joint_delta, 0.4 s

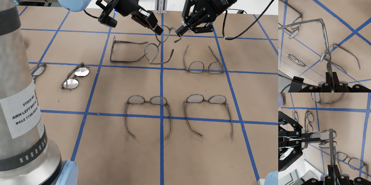R joints 90 -73 99 -92 -44 -13, 489 -40 201, -30 73 -62, -8 -67 -74, 4. L joints -92 -105 -113 -47 43 -132, 527 25 180, 3 -74 -67, 80 42 -42, 6. Camera -134 47 572, 69 4 -72, 6 -100 1

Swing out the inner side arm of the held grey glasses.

R502580360726467403498 L499500500499497598494
